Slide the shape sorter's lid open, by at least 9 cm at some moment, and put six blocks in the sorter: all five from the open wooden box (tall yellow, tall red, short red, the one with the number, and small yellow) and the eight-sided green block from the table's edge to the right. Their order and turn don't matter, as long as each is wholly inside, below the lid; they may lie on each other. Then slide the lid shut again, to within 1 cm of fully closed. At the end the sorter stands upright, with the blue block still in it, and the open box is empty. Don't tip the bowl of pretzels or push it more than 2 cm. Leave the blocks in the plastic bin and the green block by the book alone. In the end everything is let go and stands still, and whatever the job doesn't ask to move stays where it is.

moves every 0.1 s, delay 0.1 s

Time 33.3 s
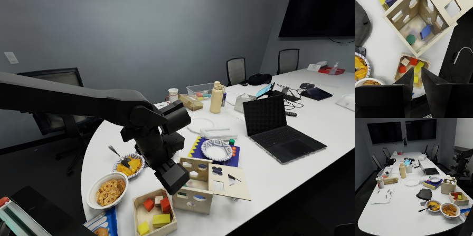C532 R492589320518598513566498425012

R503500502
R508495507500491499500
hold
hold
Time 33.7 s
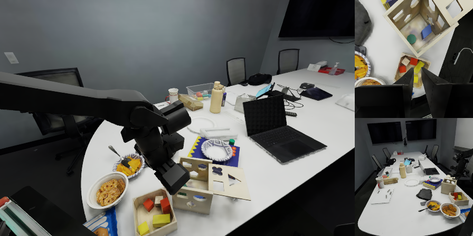C532 R492590320517598512565498424012

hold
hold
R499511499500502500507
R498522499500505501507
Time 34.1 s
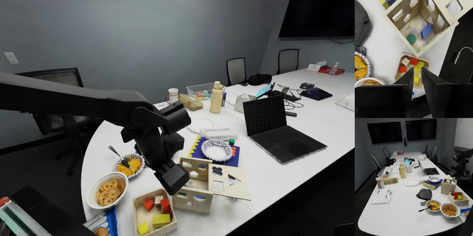C532 R492590320517598512565498424014

R496539498499510502516
R495550497499513502512
R495549496499512502516
R496541497500509501507
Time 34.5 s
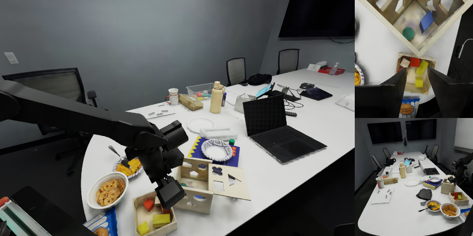C532 R491606319516598509554498416036

R498529498500506500507
R499521499500503500500
R500509500
R500503500
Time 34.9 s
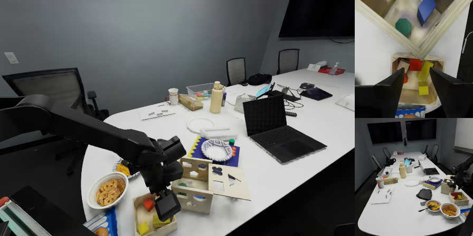C532 R490617319516598507548499412043

hold
hold
R500511500500502500500
R500521500
R500523501500502500500
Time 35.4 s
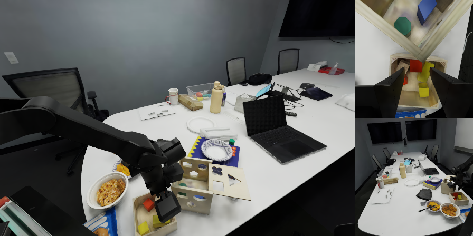C532 R490619319517598507547498412043

R500518500
R500513500
R499512500
R500507500500500500471
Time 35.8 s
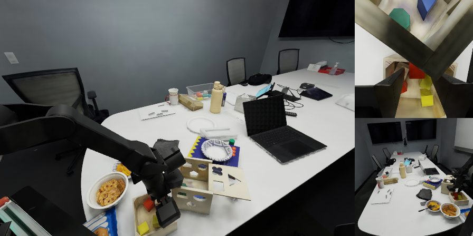C532 R490626319517598507546498411043

R499503500500500500471
R500501500500500500483
R499501500500500500491
R500501500500500500491
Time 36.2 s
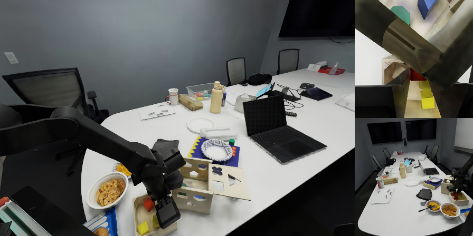C532 R490627319517598507546498411024

R500501500500500500491
R500486500
R499472500
R500450500
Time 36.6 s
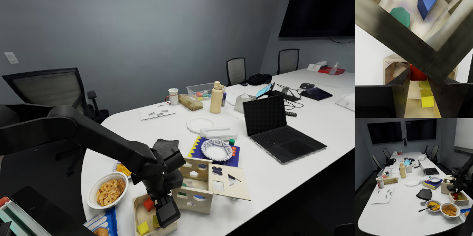C532 R490624319517598507546498411024

R500437500
R501429501
R500429500
R500429500
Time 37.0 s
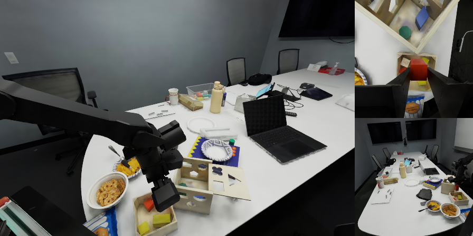C532 R490600319517598507546498411024

R499430500
R506441504501497499490
R512451509502494497490
R530472522503486493490
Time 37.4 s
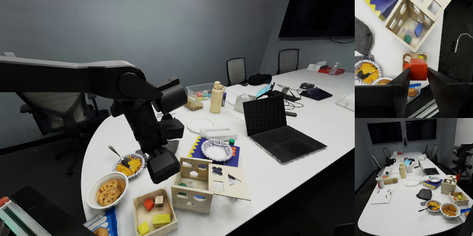C532 R492574320518598508548498412024

R544487533504480490490
R552495539504477488490
R554496539504476487490
R543509531502482491490
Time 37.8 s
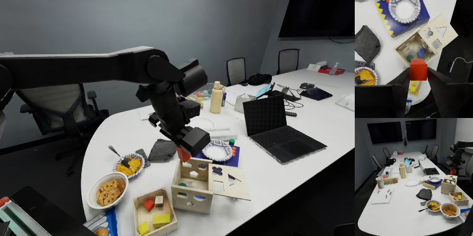C532 R508569333527594519569495428024

R531522524499486496490
R515540512496493505490
R505548505495497509490
R500540500495499508490
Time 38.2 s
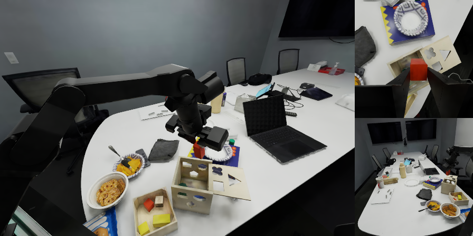C532 R518580340525595521580493441024

R500528500497500506490
R500511501
R500503500
hold
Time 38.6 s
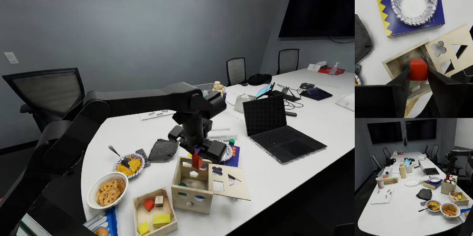C532 R518591340517597517581496441024

hold
hold
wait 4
R502515502498499502490
R503529503497498504490
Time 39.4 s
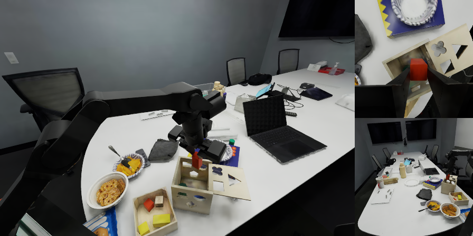C532 R518591340517597518581496441024

R502542502497499505490
R501548501497500504490
R501548500
R501547501
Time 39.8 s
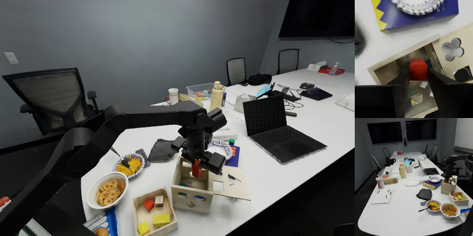C532 R518607341512598514582499442024

R501536500
R500526500
R499512500500500500508
R500504500
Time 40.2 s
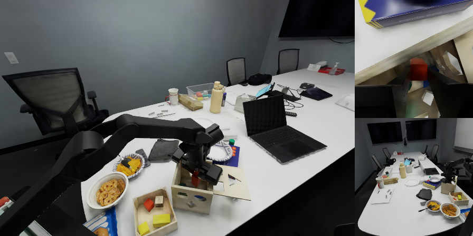C532 R518620341511598514582499442024

R500501499500500500514
R500501499500500500512
R500501500500500500508
hold
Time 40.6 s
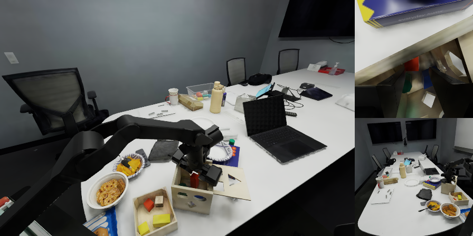C532 R518621341511598514582499442037

hold
hold
hold
R500488499
R499475499
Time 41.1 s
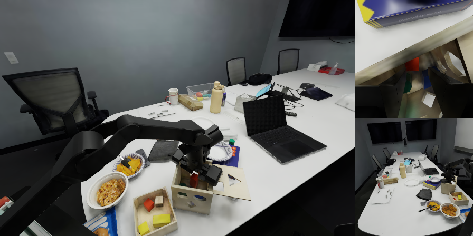C532 R518621341511598514582499442037

R498466498500501499500
R496466497500503499500
R480472481498515498500
R465476467496526497500
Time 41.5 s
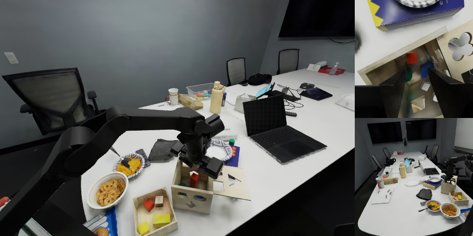C532 R517608339513598513579498439037

R453483456496535495500
R450485454497537493500
R450493453499537491500
R451498454499536490500
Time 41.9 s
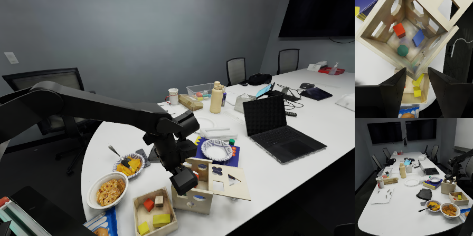C532 R500601322524597499542488410037

R463518465500527492500
R475534476500519494500
R489549489500508497500
R496553497
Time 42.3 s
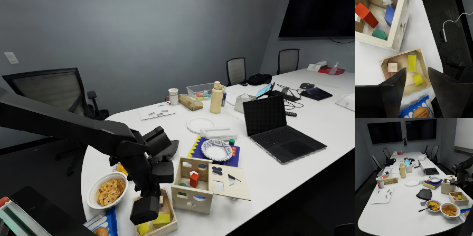C532 R488609309532594488509485402037

R500543500
R500529500
R500514500
R500505500
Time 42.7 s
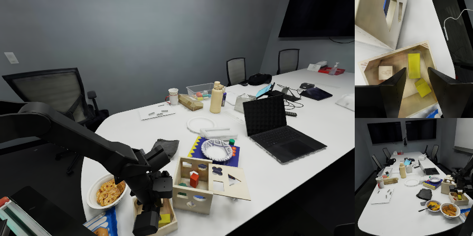C532 R488624309532594488508484402037

hold
hold
R501511499501499499500
R502521498
R501523498
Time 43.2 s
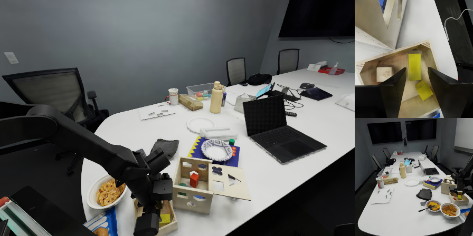C532 R488627308533594488508485401037

R500518500
R500514501
R499511500
R499506500500499500477
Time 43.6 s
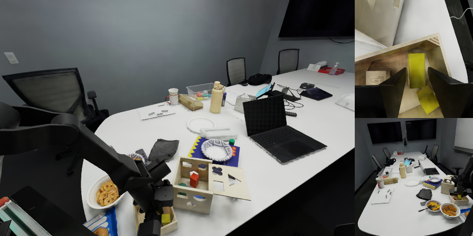C532 R488634308533594489508485401037

R500502500500499500477
R500501499500500500488
R501500500500500500490
R500500501500500500490
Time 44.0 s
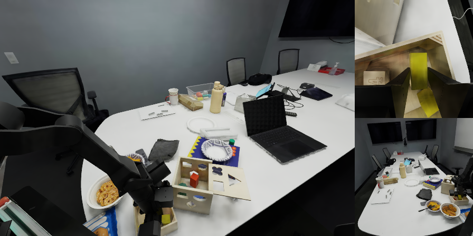C532 R488635308533594489509485402025

R500500500500500500490
R500484500
R499468500
R500444500
R500429500
R507426505501503501490
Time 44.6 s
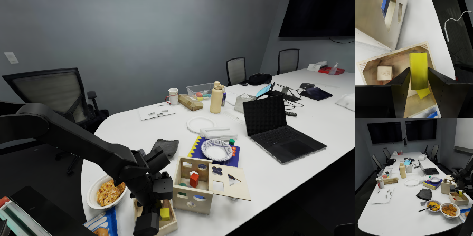C532 R488620308533594489509485402025

R512431510502507502490
R530451524506516505490
R545471536509523508490
R550491540509526510490
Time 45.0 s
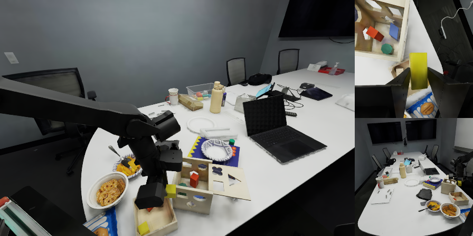C532 R497596315527596489495490401025

R549499539508526510490
R537503529505519508490
R526501521503513505490
R512501509501506502490
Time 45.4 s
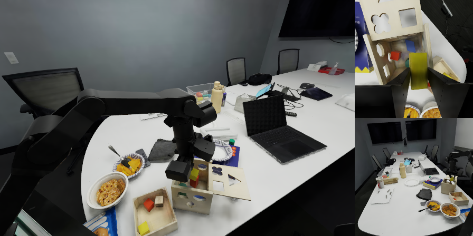C532 R515596327512599491465496406025

R504500503
hold
hold
hold
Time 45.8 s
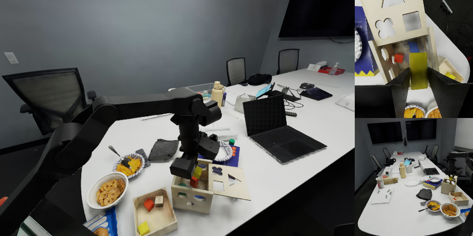C532 R517597329510599491462496408025

hold
R500512500498500502490
R500523501497500503490
R500535500497500502490
R501539500
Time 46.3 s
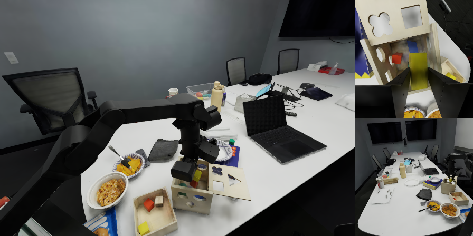C532 R517603329508599489462492408025

R501538500
R501534501
R501526500
R501519500
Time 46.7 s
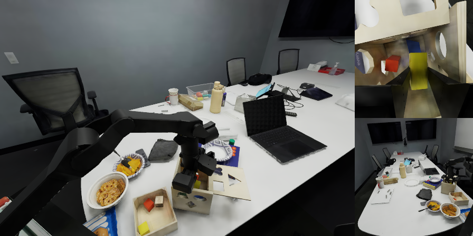C532 R517617329508599488462492408025

R500509500500501501508
R500503500
R500500500500500500514
R500500499500500500511
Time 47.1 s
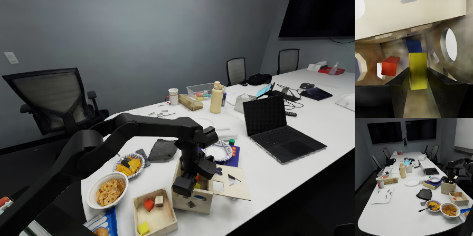C532 R517621329507599488462491408028

R500500500500500500507
hold
hold
hold
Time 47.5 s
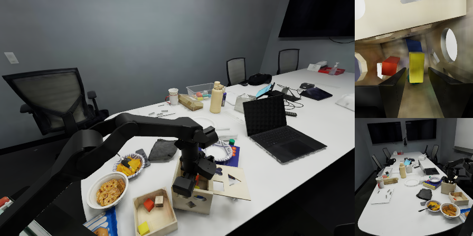C532 R517621329507599488462491408037

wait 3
R500488500
R500475500
R500459500501499497500
R500451500503499495500
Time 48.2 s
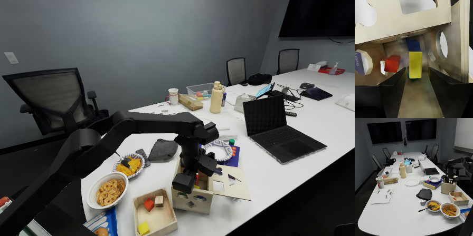C532 R517614329507599488462492408037

R488460492503493497494
R476471484502486500494
R458493473500475505489
R447507466500468507492
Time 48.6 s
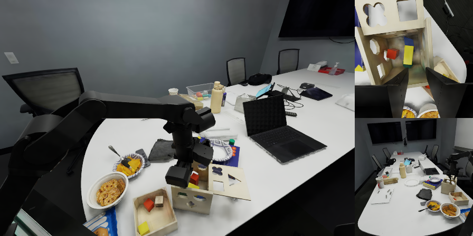C532 R510600325511599492475495403027

R441516462500465508486
R442517462501465508495
R445521464502467508489
R448525465503469507500
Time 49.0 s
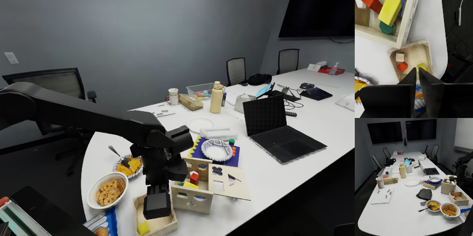C532 R486605311502600497522497403006

R465531477502480505493
R481535488501489502500
R494531497501497500500
R498527499
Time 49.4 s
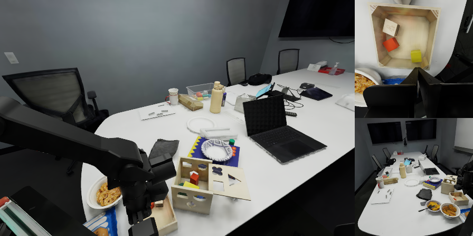C532 R473617303497600500546501411000

R500514501
R500505500
hold
hold
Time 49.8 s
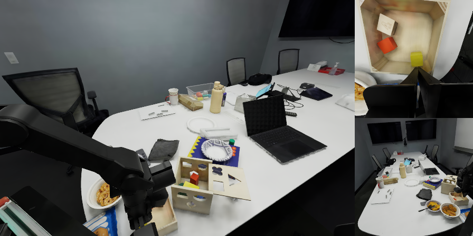C532 R473622303497600500546502411000

hold
R500513500501499500500
R500525501502497500500
R499525500
R500517500
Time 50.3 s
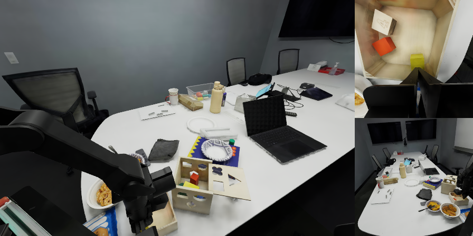C532 R473628303497600501548503412000

R500512500
R499511500
R500506506
R500502512
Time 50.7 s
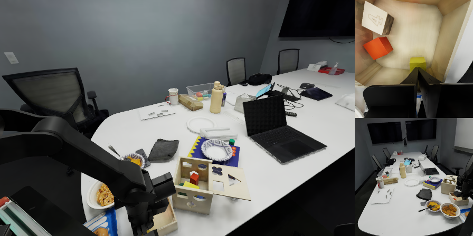C532 R473633303497600502549503413000

R500501516
R499501516
R499500516
R499500515
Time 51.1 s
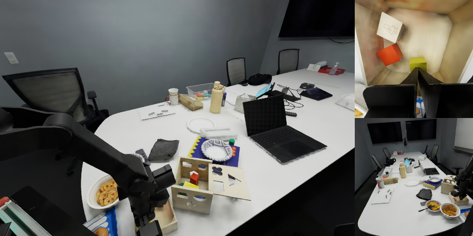C532 R473633309497600502549503413000

R500492508501499499516
R500484501501497496516
R501480497500495494540
R502480497500493492526
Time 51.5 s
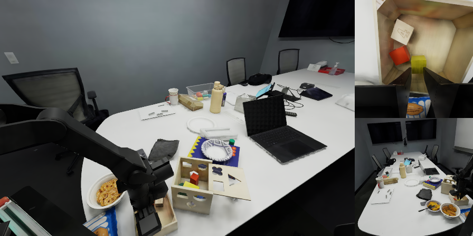C532 R473629312500600503551503414024

R501488498500496495517
R500496499
hold
hold
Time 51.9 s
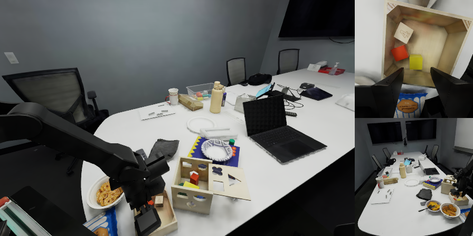C532 R473625311505600503555499417046

hold
R499510499500500501500
R498521498501501503500
R498522498501501503500
R500517500
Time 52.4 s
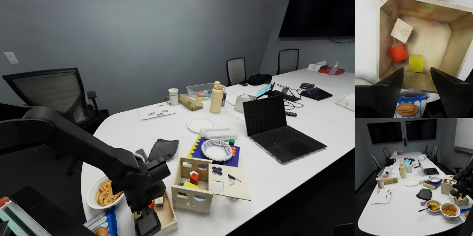C532 R472630311503600503554501416046

R500513500
R499512500
R499507499500500500470
R499503499500500500470
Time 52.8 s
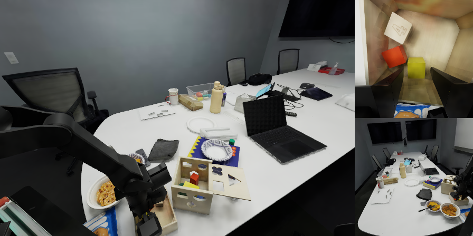C532 R472635311503600504554502416038

R500501500500500500484
R500501500499500500492
R500500500500500500492
R500500500500500500492
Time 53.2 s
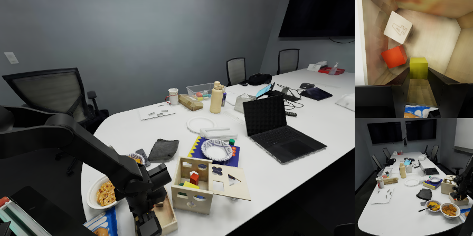C532 R472635311503600504554502416024

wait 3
R499484500
R500468500
R501445500
R501430501
R512429509501494498490
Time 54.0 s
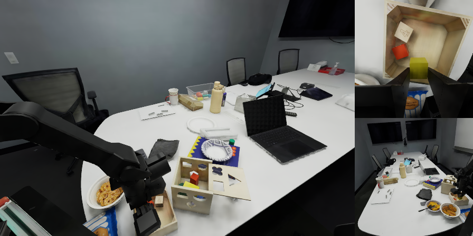C532 R473620311503600504554502416024

R522437515501488498490
R542459529502478495490
R555477538502472494490
R562492544502469493490
